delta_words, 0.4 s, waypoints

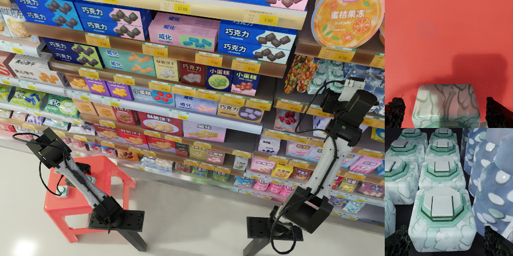R 497 734 611, 24 32 92, 97 1 -25, 63. L -532 1267 508, 18 98 -3, 30 -2 95, 71. Camera 1315, 0 84 54, 100 0 0

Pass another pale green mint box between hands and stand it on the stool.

R left 3 down 1 away 1 ccw 1 close 1 L open 1
